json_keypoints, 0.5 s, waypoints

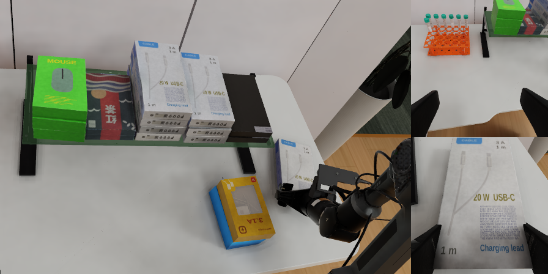R 279 -411 37, 68 -23 -70, -33 -94 0, 85. L 101 293 267, 84 -13 -53, -12 -99 6, 100. Camera -110 200 859, 52 -38 -76, -25 -92 29
{"right": {"points": [197.9, -382.7, 120.9, 296.2, -361.0, 37.1, 261.8, -460.2, 36.8]}, "left": {"points": [1.0, 309.1, 330.7, 94.5, 233.9, 270.7, 108.4, 352.7, 263.3]}}

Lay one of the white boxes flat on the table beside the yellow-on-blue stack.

{"right": {"points": [198.8, -383.9, 95.2, 297.6, -371.1, 14.6, 267.3, -455.9, 14.3]}}
